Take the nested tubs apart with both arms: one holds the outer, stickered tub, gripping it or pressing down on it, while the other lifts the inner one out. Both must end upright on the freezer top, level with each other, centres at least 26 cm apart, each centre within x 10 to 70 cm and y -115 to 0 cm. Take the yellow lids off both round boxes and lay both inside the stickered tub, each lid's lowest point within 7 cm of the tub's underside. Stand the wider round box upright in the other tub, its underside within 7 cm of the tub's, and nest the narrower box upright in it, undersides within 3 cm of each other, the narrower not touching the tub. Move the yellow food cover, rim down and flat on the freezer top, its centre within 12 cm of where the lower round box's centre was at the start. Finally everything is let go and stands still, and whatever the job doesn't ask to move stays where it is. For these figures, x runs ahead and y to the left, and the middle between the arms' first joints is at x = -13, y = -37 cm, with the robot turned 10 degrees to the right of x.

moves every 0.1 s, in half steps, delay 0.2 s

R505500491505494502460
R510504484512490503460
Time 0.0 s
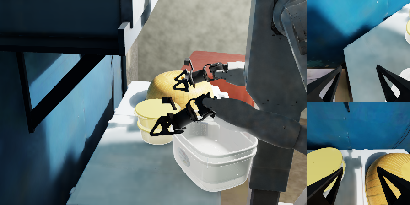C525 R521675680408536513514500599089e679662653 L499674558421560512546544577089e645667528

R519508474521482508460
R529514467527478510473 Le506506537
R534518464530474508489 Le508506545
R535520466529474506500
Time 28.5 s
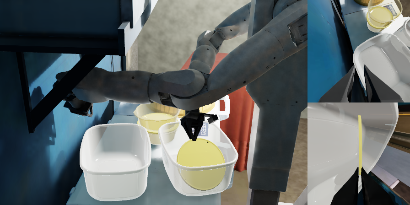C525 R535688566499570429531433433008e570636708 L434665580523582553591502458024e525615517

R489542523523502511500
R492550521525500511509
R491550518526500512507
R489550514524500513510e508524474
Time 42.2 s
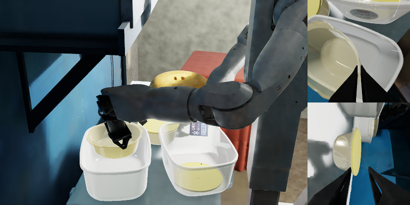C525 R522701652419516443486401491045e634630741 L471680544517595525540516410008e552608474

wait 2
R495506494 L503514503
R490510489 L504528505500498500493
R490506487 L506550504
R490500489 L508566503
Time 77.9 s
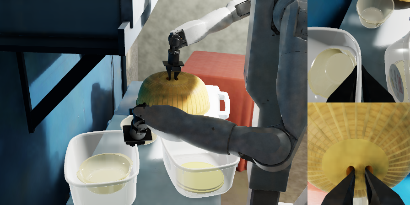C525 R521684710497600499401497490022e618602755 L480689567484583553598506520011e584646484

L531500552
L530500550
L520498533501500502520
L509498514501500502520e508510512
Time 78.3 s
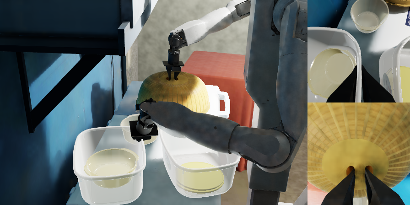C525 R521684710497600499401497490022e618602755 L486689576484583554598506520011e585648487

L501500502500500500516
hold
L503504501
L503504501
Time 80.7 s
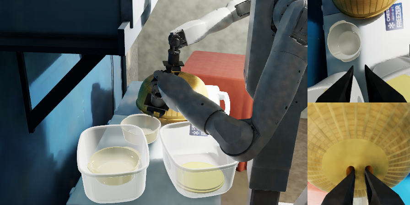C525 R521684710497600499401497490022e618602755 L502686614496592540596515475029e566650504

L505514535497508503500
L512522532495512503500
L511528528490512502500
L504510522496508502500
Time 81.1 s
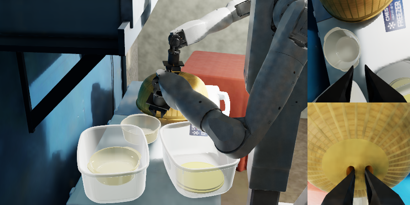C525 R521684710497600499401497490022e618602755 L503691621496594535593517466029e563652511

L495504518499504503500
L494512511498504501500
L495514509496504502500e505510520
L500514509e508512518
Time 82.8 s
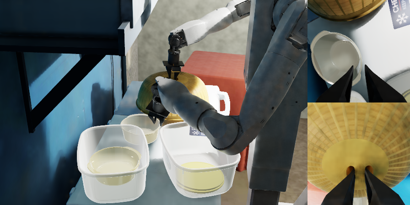C525 R521684710497600499401497490022e618602755 L501704629496595531590517459029e563655520

L505516502499500498471
L501500502500500500485
L501498502500500500493
L501498502500500500493
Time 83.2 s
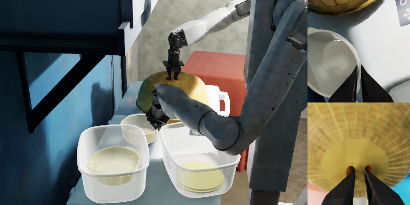C525 R521684710497600499401497490022e618602755 L502710629497595530590516459008e564656522

L501498502500500500493
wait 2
L498488501
L498478501
L492450493501502502493
L488430484499506503493
L480406467497510503493
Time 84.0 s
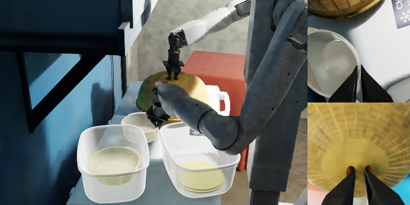C525 R521684710497600499401497490022e618602755 L503705630498595531589516458008e562655521

L468394455498510505493
L464390446499514507493
L465396443499516507493
L466408432499516503493
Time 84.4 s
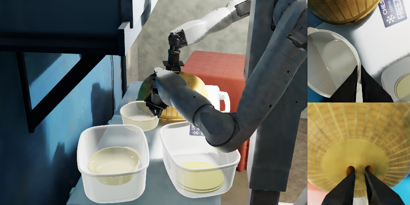C525 R521684710497600499401497490022e618602755 L500686624498595530585517450008e556649515

L463414425499518503493
L464436422499516503493
L467454429499512503493e483446440
L482478456500506500493e486456456
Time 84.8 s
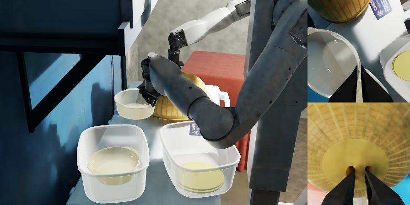C525 R521684710497600499401497490022e618602755 L494669611501596529577518439008e551640505

L480484452500508500493
L474480444501510502493
L475484432500510500493
L471486423499508498493e502454446
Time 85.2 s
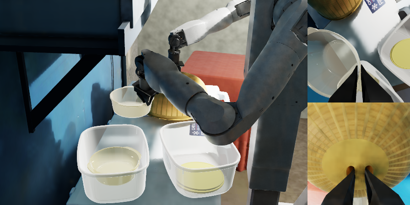C525 R521684710497600499401497490022e618602755 L491665602503595530572519433008e549632496

L471492423499508498493e503452446
L466490421500508500493
L467494425500506500493
L472502425500506500493
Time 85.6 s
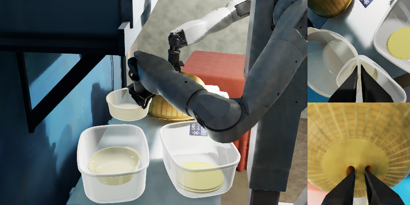C525 R521684710497600499401497490022e618602755 L486663588506595530567518428008e550625488

L475504426499506498493
L476504425501506497493e511464462
L476506425501504497493e511462462
L473502422499504498493
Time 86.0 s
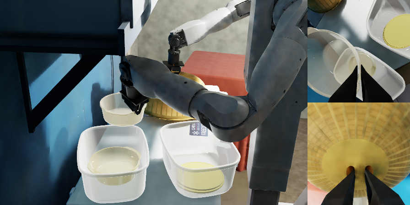C525 R521684710497600499401497490022e618602755 L481663575509595530563518424008e552621482

L471500423500504500493
L475500426500504500493
L477504427499504498493
L477506427
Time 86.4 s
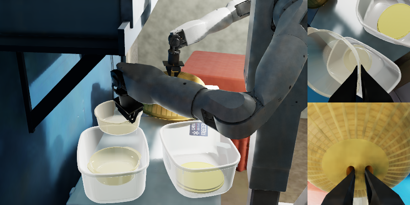C525 R521684710497600499401497490022e618602755 L476664561510595529559517421008e555616476

L485504454
L489516467500500500493
L494530477e503490492
L495536480e502492495
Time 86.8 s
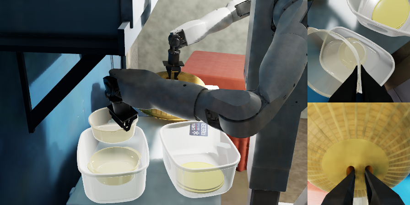C525 R521684710497600499401497490022e618602755 L473666550511595528558517420008e556613473

L499532483
L493518490
L496518495
L501518497
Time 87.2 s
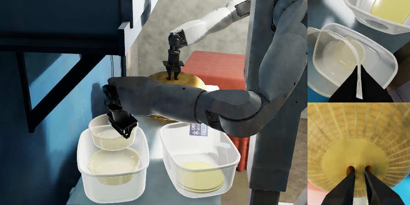C525 R521684710497600499401497490022e618602755 L472672549512595528558517420008e557613473

L503520497
L501518497
L502518499
L500518500
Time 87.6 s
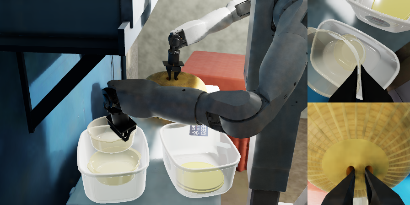C525 R521684710497600499401497490022e618602755 L472675548511595528558517420008e557614473

L500512500
L502506499
hold
hold
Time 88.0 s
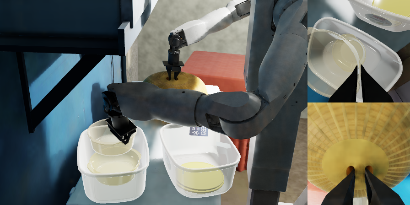C525 R521684710497600499401497490022e618602755 L472677548511595528558516420008e557615473

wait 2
R496500486 L503514501501502497493
R492500473 L503526501
R483500455 L503546501500502500493
R477500436 L506562504
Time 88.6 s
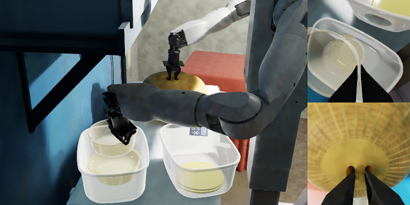C525 R521684710497600501400497491022e617604754 L472679548512595529558517420008e557616474

R470496426 L508572503
R472496425 L505570502
R471494428 L503564501
R472494429 L503560501
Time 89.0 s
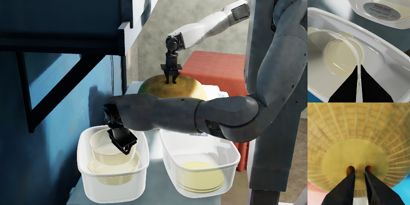C525 R517685698498600500400498491022e610609751 L473692548512595528557517419008e558619476

R472494429 L501552502
R472496429 L501544502
R470496430 L502524504500502500517
R472496429 L501508502500502500517
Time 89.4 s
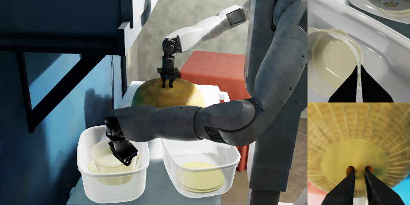C525 R513684684498600500401498490022e602615746 L473702548512595528557517419008e558623479

R471494432 L500500500500500500514
R471494432
R470494430 L501484497
R470494430 L502468495
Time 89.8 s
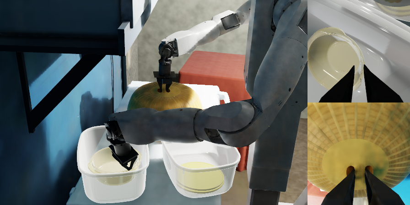C525 R508685671498600500401498490022e593620739 L473704548513595528556516419023e558624479

R475496437 L500444496e507488486
R478498444 L497428488e507482481
R481500454 L498430492
R485512467 L504436494
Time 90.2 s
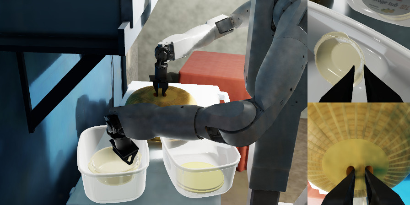C525 R504685659498600500401498490022e585624733 L473693548512595529556518419023e558622478

R487524477 L500430496
R492534482 L498424496
R497524488 L493444494
R503518492 L495446494
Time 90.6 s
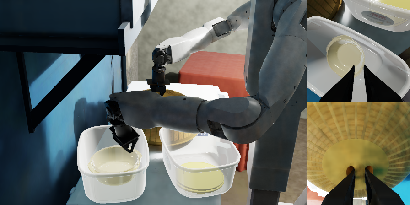C525 R500688655497600500401497490022e582626729 L474681548513595528556517419023e558618474

R501516497 L500438496
R499518498 L501426497
R498512496 L494444496
R499506498500500500514 L493474494
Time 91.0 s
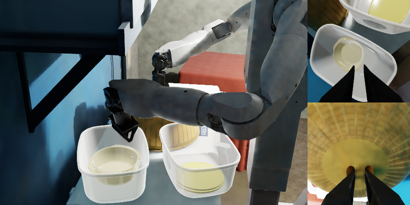C525 R501692654497600500400497490022e582628727 L474670548513595528556516419023e558614472

R499502498500500500514 L500498496
R498500496500500500513 L505508497
L504504498
hold
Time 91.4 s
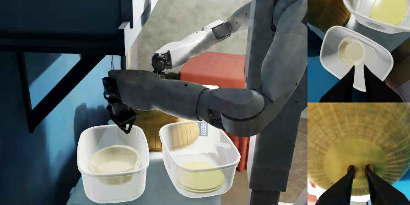C525 R501692654497600500400497490034e582628727 L473665548511595529556518419023e557612472

hold
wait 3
R500482500
R500462500
R499442503
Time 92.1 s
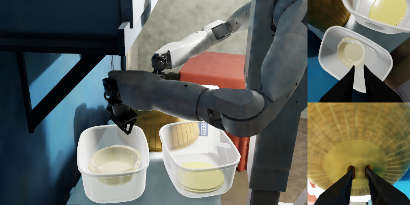C525 R501692654498600500400498490035e581628727 L473666548512595528556517419023e557612472

R496434500 Le496486495
R494442505 Le495484494
R495468504 L497494497
R501474502 L494492496
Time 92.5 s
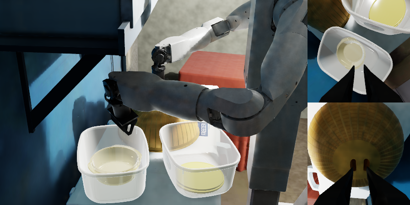C525 R501682653498600500401498490035e580625728 L475667548514595528556516419023e557611471

R503474501e491474515
R503472501e491470515 L503504501
R494468505 L503504501
R493474503
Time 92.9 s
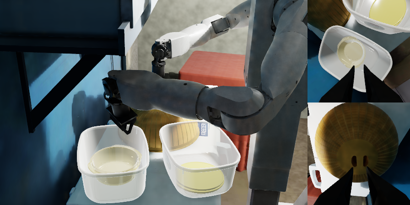C525 R502678653499600500401499490035e578622730 L473666548512595528556517419023e557610471

R499482503 Le496486495
R503484501 Le496484495
R503482501 L497496497
R500482500e492474512 L497496499
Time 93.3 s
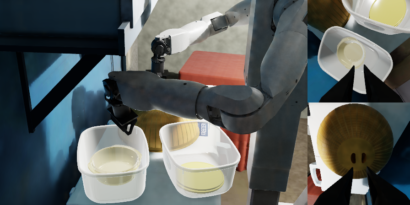C525 R501674653498600500401498490035e577619731 L474667548513595528556516419023e557609471

R498488501e493478510
R495490504 L503504501
R495494504
hold
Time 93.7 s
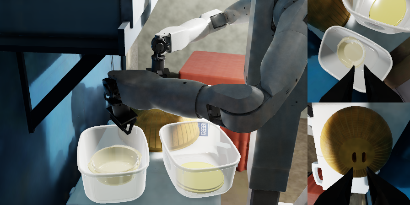C525 R500671653497600500401497490035e576616732 L473666548512595528556517419023e556608470

hold
hold
hold
hold
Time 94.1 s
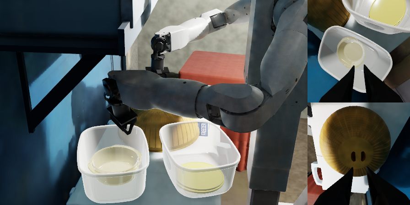C525 R500671653497600500401497490035e576616732 L473666548512595528556517419023e556608470

hold
hold
hold
hold
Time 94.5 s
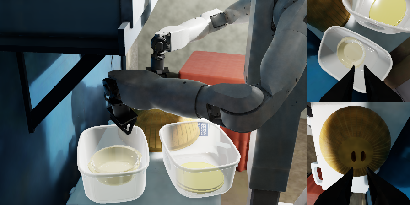C525 R500671653497600500401497490035e576616732 L473666548512595528556517419023e556608470

hold
hold
hold
hold
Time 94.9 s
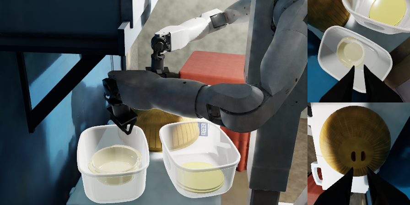C525 R500671654497600500401497490035e576616732 L473666548512595528556517419023e556608470

hold
hold
hold
hold
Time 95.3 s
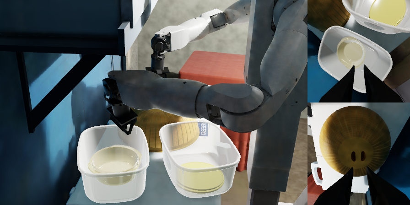C525 R500671654497600500401497490035e576616732 L473666548512595528556517419023e556608470

done
